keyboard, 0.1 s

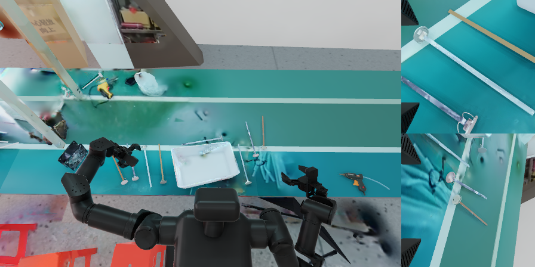R 510 1166 446, -28 60 75, 94 0 35, 108. L -414 1232 552, 15 93 33, -60 35 -72, 108. Camera 1318, 0 86 51, 100 0 0

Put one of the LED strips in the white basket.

L> d7 f3 w1 k2 e4 j2
